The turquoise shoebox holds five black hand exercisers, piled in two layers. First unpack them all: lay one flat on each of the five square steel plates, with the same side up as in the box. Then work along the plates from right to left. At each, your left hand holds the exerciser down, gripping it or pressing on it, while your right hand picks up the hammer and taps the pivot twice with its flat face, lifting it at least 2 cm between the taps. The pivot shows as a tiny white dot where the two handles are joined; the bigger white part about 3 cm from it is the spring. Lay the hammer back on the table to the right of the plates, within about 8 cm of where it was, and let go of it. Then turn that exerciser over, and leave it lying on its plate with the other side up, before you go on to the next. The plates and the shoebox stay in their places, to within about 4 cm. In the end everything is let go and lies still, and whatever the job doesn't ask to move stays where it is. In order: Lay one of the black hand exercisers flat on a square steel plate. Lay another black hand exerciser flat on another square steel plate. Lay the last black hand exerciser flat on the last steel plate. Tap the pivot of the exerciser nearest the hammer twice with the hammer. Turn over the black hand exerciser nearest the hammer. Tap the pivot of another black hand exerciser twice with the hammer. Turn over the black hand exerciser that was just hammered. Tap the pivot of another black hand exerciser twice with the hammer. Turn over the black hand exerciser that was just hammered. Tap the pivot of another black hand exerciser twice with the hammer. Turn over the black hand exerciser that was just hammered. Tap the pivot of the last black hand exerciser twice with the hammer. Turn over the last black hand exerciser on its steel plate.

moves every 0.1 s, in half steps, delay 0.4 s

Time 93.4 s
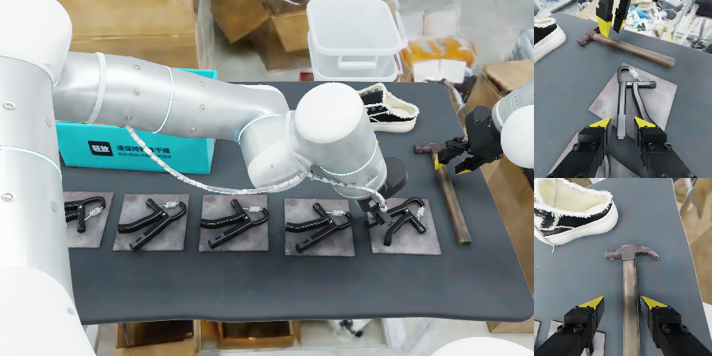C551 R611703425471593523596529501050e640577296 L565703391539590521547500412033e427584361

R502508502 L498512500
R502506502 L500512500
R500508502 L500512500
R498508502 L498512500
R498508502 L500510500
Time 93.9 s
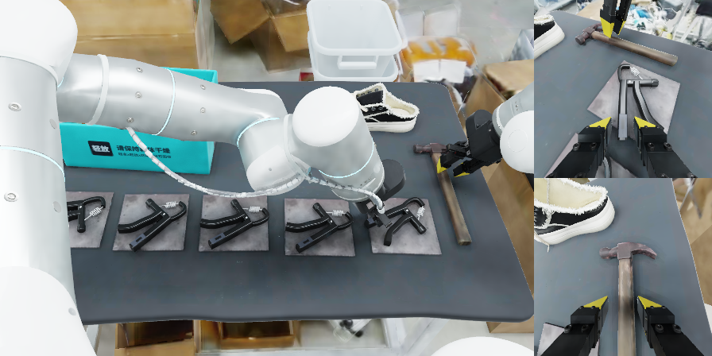C551 R613705425471593524596529501043e641579297 L565705392539590521547500412033e428584362

R498506502 L500510500
R500506502 L500510500
R500506502 L500510500
R500506502 L500510500
R500506502 L498510500
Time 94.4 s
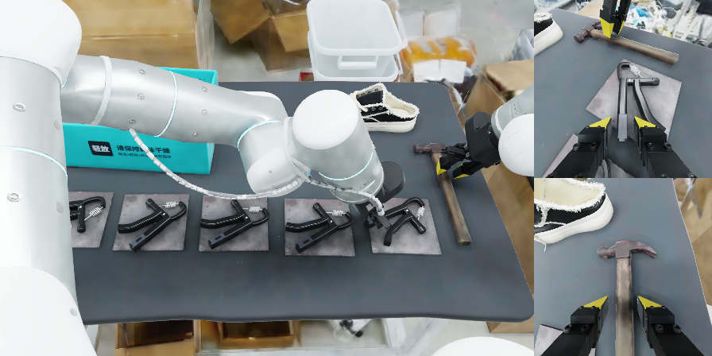C551 R613707425471593524596529501043e641580297 L565706392539590521547500412033e428585362

R500506502 L498508500
R500506502 L498510502
R498506502 L500510500
R498506502 L500512500
R500504502 L500510500
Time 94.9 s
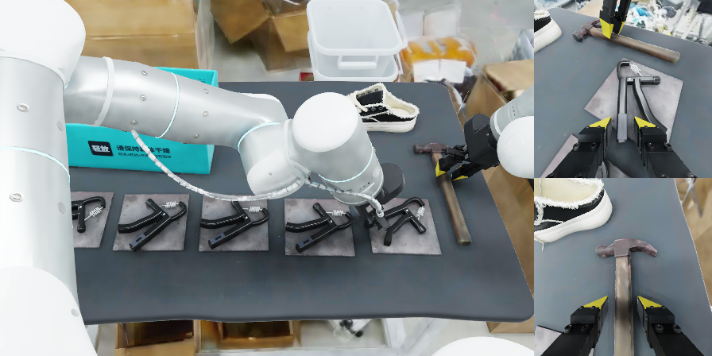C551 R613708425471593524596529501043e641580298 L565708392539590521547500412033e429585362

R500502502500498500460 L500506500500500502467
R500500502500498500460 L498504500500500502467
R498500502500500500471 L500504500500500500480
R498500502500500500473 L502502500500500500486
R500500502500500500473 L500502500500500500486
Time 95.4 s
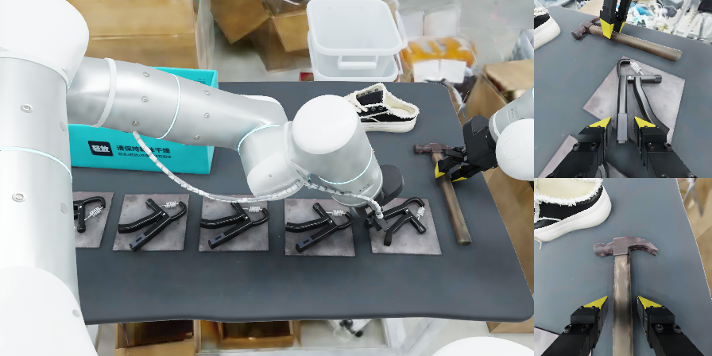C551 R613710425471593524596529501037e641581298 L565709392539590521547500412027e430585362

R500500502500500500473 L500502500500500500486
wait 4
R498478498
R499454496
R494426472
R489410448
R483414422
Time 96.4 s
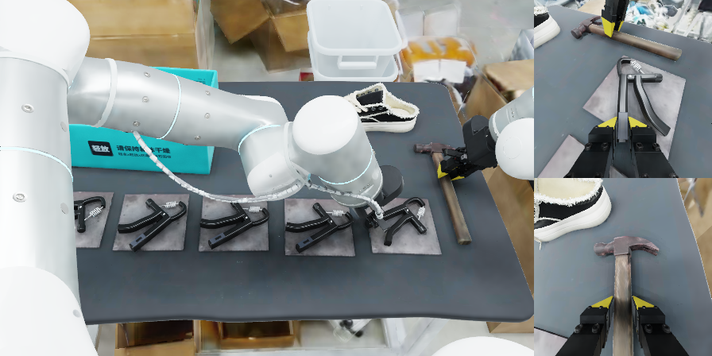C551 R613710425471593524596529501028e641580297 L565709392539590521547500412016e430585362

R477422413
R482452445514454491490
R488478479527412480490
R494492501532402477490
R497490503533402475490
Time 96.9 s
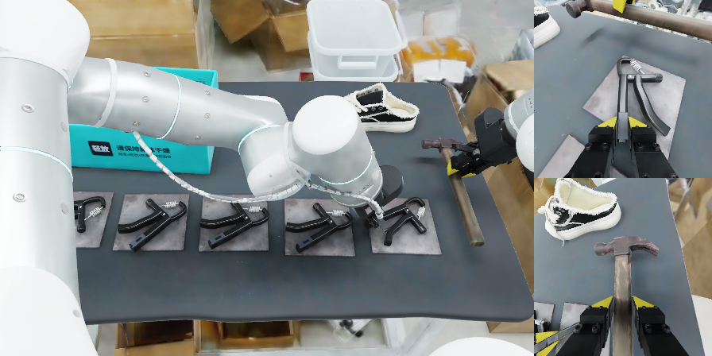C551 R611694414472593523596529501028e641571286 L565709392539590521547500412016e430585362

R501488506532402477490
R501490506532402477490
R503488507534404477490
R503488505534404477490
R502490502532402477490
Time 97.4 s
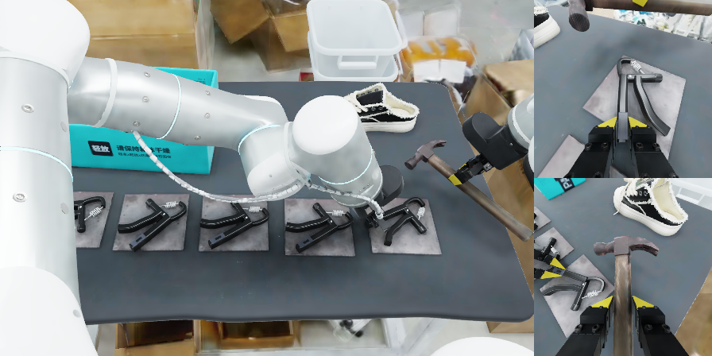C551 R609691408472593522566502575028e644575274 L565709392539590521547500412016e430585362

R501490504533402475490
R503490507533404475490
R503490505532404477490
R501492504519446488490
R505490505507490497490
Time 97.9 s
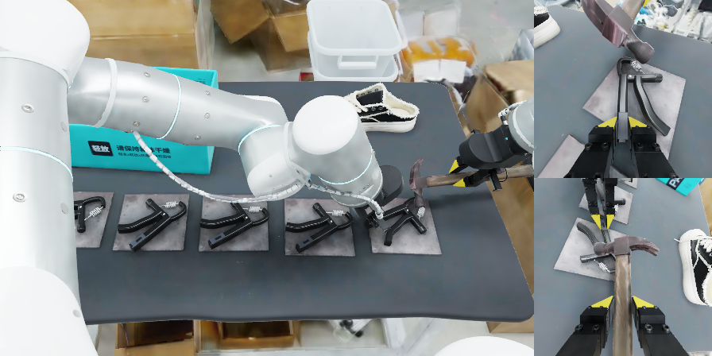C551 R609691408471593522474470592028e646585270 L565709392539590521547500412016e430585362

R505492503
R503492503
R502494502
R501494504
R502494502
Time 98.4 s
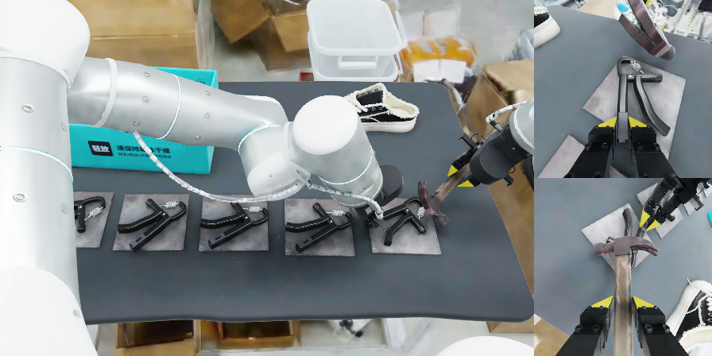C551 R609691408471593523429463561028e647590267 L565709392539590521547500412016e430585362

R502496502
hold
hold
hold
R496500501501500504490e501506496
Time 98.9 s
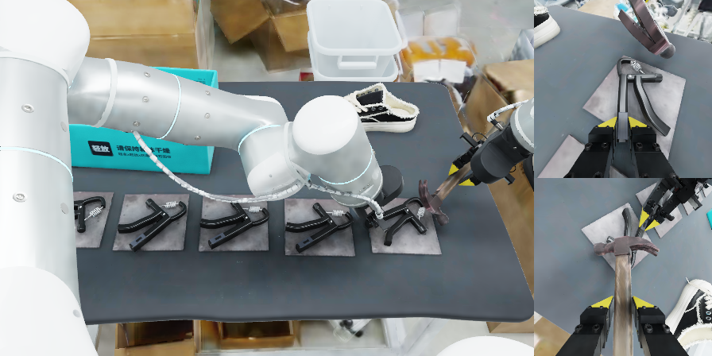C551 R609690409472593524429463561028e647590267 L565709392539590521547500412016e430585362

R485502501505498515490e501522486
R475502500511498531490e502544472
R473498502519502543490e502564455
R476492505525508551490e498578444
R484488507529512554490e492588439
R496488507533516553490e486592437
R510486509534520549490e481588438
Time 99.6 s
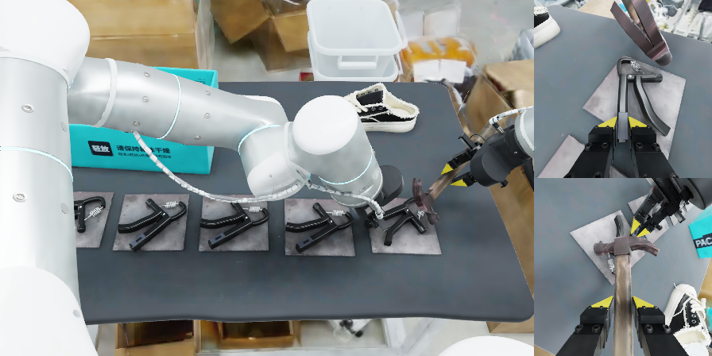C551 R604690409457586528435449556028e647596263 L565709392539590521547500412016e430585362

R521490505531524542490e476580443
R530494503525524534490e476568451
R527498498518520527490e478552460
R521500499511514515490e485532476
R512500501505506505490e494512490
